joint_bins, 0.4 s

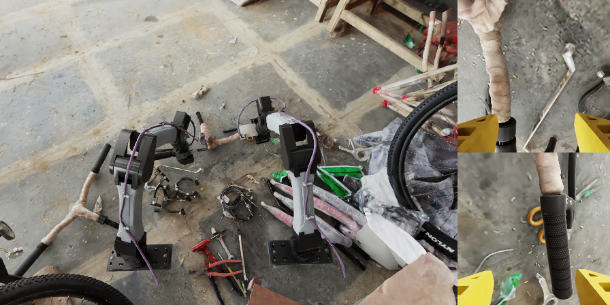R joints 9 135 93 -25 -5 -93, 513 -171 148, 36 14 -92, 90 20 39, 58. L joints -16 129 82 -32 4 61, 424 136 137, 17 -12 -98, -97 -22 -14, 55. Camera -130 -30 1123, 49 -1 -87, -3 -100 -1

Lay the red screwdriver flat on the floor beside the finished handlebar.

128 84 97 115 128 128 160 100 80 70 128 126 84 141
